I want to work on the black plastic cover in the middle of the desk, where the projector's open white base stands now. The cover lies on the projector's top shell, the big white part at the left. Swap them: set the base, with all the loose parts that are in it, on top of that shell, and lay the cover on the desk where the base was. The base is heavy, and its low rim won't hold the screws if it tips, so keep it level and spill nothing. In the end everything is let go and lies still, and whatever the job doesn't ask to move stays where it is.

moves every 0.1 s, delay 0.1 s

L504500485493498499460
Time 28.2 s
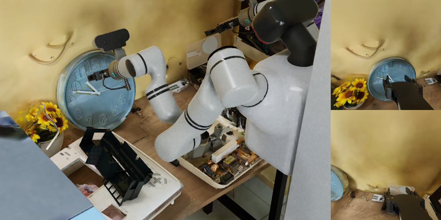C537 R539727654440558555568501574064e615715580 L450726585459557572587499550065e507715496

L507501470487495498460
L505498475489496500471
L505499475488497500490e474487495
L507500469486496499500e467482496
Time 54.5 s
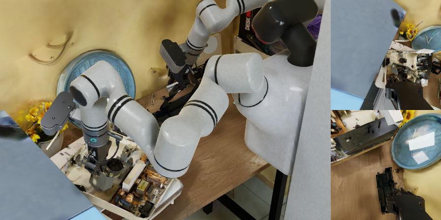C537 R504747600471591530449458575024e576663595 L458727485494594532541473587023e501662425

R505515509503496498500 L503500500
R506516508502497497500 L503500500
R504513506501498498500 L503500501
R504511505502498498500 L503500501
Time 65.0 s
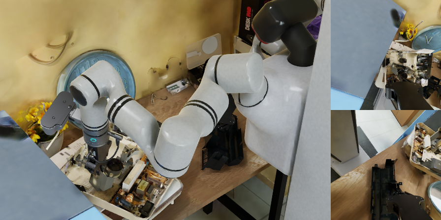C537 R533768566455588485411455505003e608678611 L458727485494594532541473587023e501662425

R501502498 L503501500
R501501498 L503500501
R500501498 L503500501
R501501498 L503501500
R501501498 L503501500
R501501498 L503500501
R501501498 L503500501
R501501498 L503501500
R501500498 L503501500
R501500498 L503500501
R501501498 L503500501
R500501498 L503501500
R501501498 L503501500
R501500498 L503500501
R501500498 L503500501
L503501500
L503501500
L503500501
L503500501
L503501500
L503501500
L503500501
L503500501
L503501500
R500500500500500500521 L503501500
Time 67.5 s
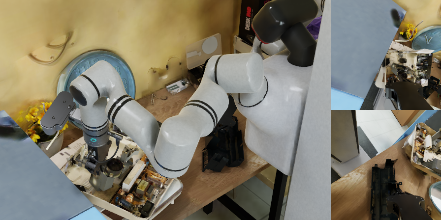C537 R533768566455588485411455505003e608679611 L458727485494594532541473587023e501662425

R500499500500500500521 L503500501
R510480500500500500517 L503500501
R519461500 L503501500
R511459515501500500540 L503501500
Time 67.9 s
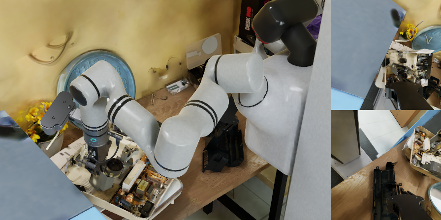C537 R536763563455588484411456505022e610675612 L458727485494594532541473587023e501662425

R502466527502500500540 L503500501
R496469529502502501530e514469506 L503500501
R497471525501502501511e514474504 L503501500
R500484515 L503501500
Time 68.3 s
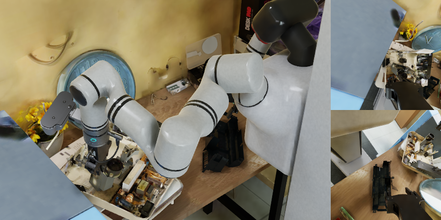C537 R538749570455588484411456505062e614663615 L458727485494594532541473587023e501662425

R499494509 L503500501
R499499503 L503500501
R499499503 L503501500
R499499503 L503501500
R499499503 L503500501
R499499503 L503500501
R499499503 L503501500
R499499502 L503501500
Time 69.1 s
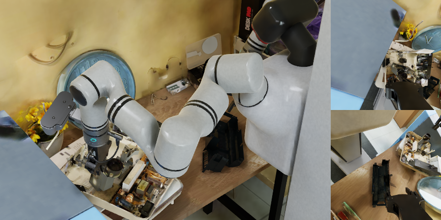C537 R538746573455588485411455505064e616660615 L458727485494594532541473587023e501662425

L503500501
L503500501
L503501500
L503501500
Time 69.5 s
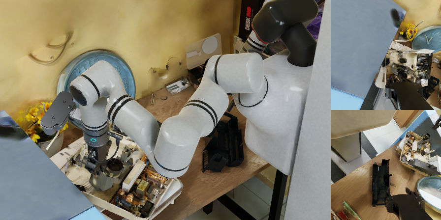C537 R538746573455588485411455505064e616659615 L458727485494594532541473587023e501662425

L503500501
L503500501
L503501500
L503501500
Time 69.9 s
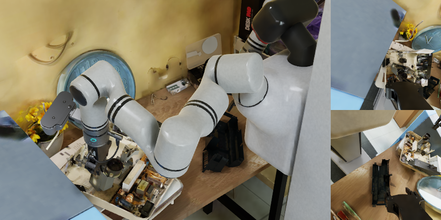C537 R538746573455588485411455505064e617659615 L458727485494594532541473587023e501662425

L503500501
L503500501
L503501500
L503501500
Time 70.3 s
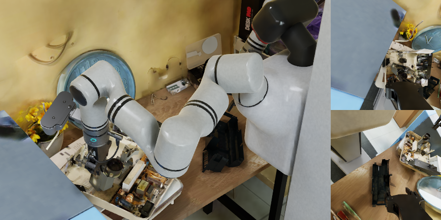C537 R538746573455588485411455505064e617659615 L458727485494594532541473587023e501662425

L503500501
L503500501
L503501500
L503501500
L503500501
L503500501
L503501500
L503501500
L503500501
L503500501
L503501500
L503501500
L503500501
L503500501
done
